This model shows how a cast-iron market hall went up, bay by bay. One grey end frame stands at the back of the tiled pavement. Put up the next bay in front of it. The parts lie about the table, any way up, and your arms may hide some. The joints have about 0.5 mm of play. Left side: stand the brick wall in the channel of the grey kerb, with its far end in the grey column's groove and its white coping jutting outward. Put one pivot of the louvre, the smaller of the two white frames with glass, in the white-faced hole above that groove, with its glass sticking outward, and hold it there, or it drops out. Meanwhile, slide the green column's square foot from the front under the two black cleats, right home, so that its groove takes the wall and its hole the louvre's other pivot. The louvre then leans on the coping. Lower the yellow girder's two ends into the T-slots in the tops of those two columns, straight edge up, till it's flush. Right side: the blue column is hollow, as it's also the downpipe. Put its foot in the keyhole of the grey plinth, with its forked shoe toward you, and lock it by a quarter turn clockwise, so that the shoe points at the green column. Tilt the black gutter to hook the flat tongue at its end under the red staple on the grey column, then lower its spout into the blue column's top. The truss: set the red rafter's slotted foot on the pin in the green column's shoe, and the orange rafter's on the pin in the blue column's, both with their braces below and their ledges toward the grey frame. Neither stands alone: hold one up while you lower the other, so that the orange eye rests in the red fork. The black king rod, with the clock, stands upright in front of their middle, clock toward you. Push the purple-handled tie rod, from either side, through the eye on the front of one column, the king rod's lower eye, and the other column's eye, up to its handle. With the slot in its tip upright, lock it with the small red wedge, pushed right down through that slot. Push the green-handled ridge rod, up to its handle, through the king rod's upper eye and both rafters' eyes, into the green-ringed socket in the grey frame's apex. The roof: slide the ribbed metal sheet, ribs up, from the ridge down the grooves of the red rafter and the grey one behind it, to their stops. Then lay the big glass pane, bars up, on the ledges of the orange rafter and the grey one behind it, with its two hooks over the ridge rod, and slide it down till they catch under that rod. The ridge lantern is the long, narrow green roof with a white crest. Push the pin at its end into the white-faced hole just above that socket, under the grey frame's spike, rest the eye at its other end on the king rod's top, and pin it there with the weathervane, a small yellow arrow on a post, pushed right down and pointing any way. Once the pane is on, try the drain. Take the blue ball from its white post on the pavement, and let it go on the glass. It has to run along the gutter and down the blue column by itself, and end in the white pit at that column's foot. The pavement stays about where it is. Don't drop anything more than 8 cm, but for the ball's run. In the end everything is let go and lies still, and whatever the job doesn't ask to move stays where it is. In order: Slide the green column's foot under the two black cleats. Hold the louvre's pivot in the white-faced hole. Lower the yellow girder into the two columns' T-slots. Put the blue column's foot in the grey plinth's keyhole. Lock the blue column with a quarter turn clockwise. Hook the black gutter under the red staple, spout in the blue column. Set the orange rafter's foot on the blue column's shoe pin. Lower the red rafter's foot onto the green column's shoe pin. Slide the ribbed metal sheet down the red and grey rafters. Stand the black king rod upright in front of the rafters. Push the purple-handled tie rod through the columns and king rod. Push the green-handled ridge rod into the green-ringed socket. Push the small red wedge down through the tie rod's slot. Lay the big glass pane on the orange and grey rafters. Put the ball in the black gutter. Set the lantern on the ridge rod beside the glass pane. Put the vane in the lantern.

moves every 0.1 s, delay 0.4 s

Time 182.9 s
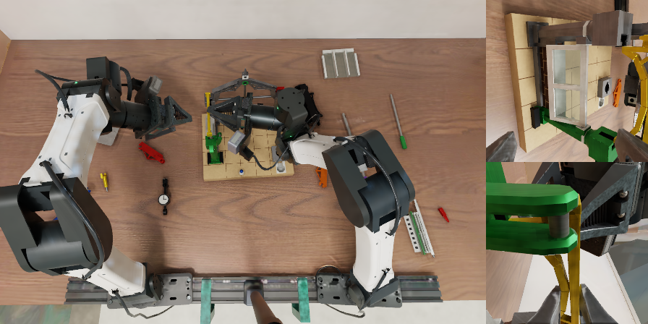C571 R479654333401497511504400505012 L462660328568570521571429506066

R501502505499503500490
R504503505501502499490
R504503502503500499490
R502503497504498499490
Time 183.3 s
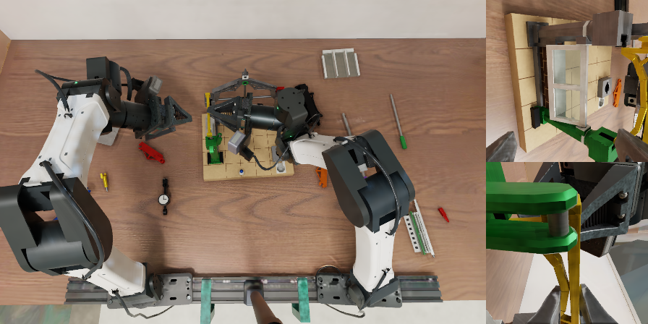C571 R479654333401497511504400506012 L462660328568570521571429506066

R499504496504498499490
R496504496503499499490
R496504499500501499490
R497504503498503500490
R501505505496503500490
R504505505495502500490
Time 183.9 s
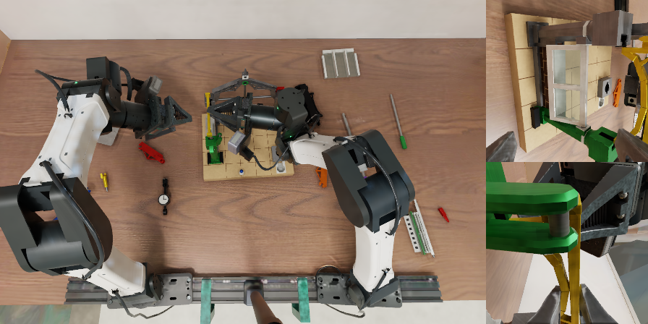C571 R479654333401497511504400504012 L462660328568570521571429506066

R502505503498501499490
R499504499501499499490
R499504499
R499504499
R499504500
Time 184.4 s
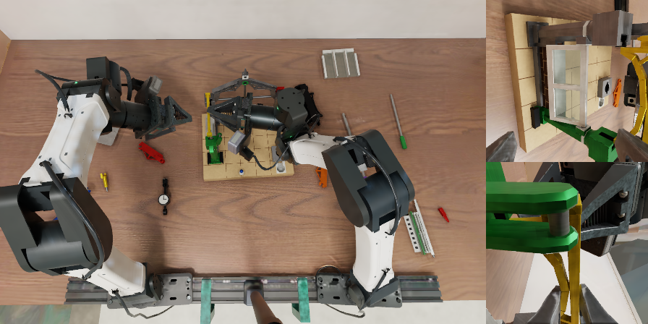C571 R479654333401497512504400506012 L462660328568570521571429506066

R499504500
R499504500
R499504500
R499504500
R499504500
R499504500
R499504500
R500504500
R500503500
R500503500
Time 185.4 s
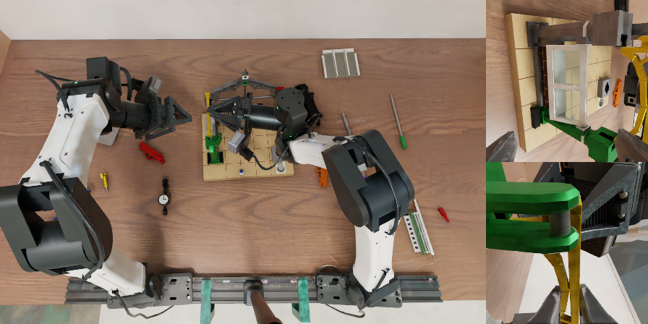C571 R479654333401497511504400505012 L462660328568570521571429506066

R501499500
R502495501
R502494502498502500490
R501493502497503500490
R501494500497502500490
R501494499498500500490
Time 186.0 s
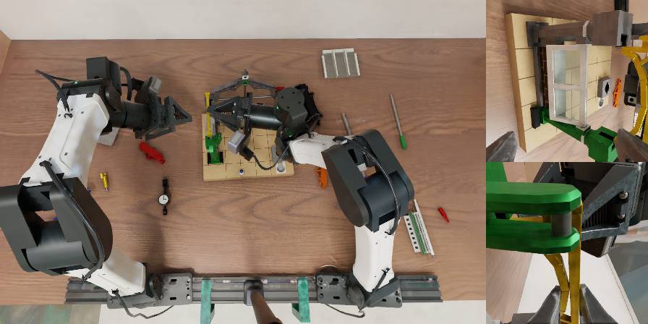C571 R479654333401497511504400504012 L462660328568570521571429506066

R502493497500499500490
R501491496503499500490
R501489497505500501490
R501488499506501501490
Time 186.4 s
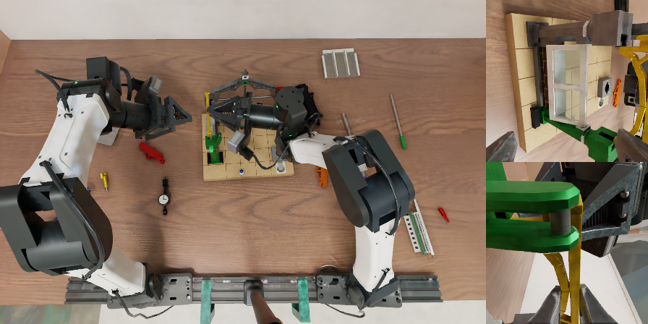C571 R479654333401497511503400506012 L462660328568570521571429506066

R502489501503502501490
R502491503500503500490
R502491501498502500490
R501491498496500501490
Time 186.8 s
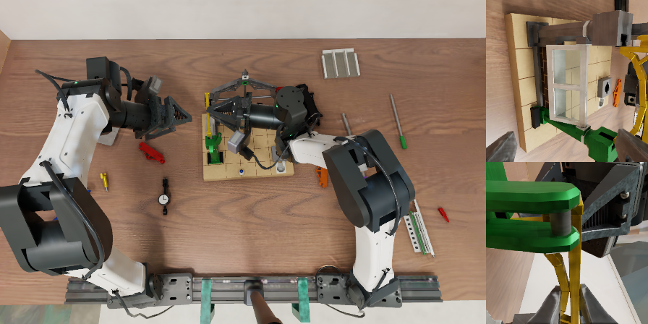C571 R479654333401497511503400504012 L462660328568570521571429506066

R501489497
R501487495498498501490
R501486497500500502490
R501484500503501502490
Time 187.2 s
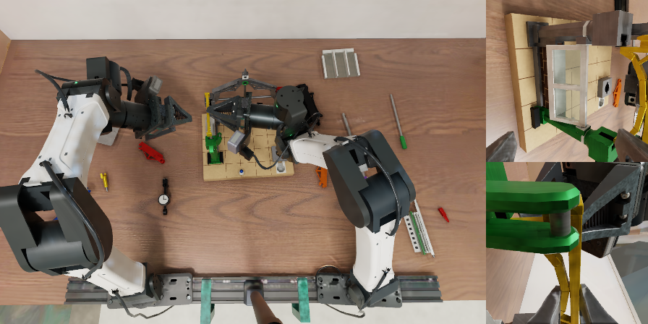C571 R479654333401498511503400505012 L462660328568570521571429506066

R501486500
R502488500501501501490
R501488500
R501487499
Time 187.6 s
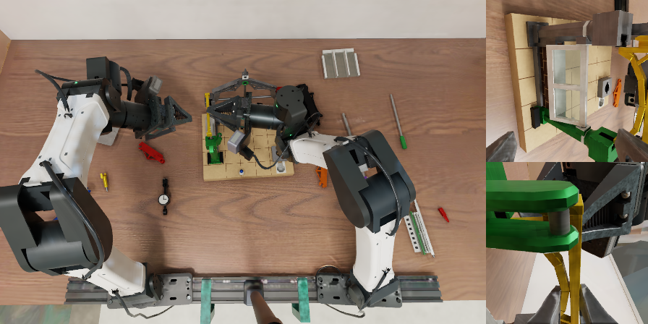C571 R479654333401498511502400506012 L462660328568570521571429506066

R501487499
R501486499
R501487499
R501487499
R501487499
R502487499
R502487500
R501487499
R501487499
R501487499
R501487499
R502486498
R502486496
R501487497
R501488499
R501488499
R501488499
R501487499
